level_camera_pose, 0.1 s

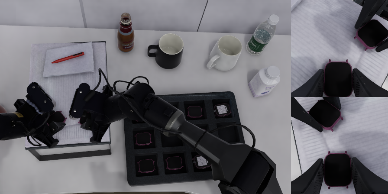R -106 765 281, -55 83 11, 18 -1 98, 38. L -190 768 276, 41 82 39, 68 0 -73, 38. Camera 933, 5 91 41, 100 -6 0
R473691320445583511518499598038 L453692319541582539568500427038

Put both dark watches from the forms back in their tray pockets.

R476686320446583510518500598027 L453686319541583538568500426028
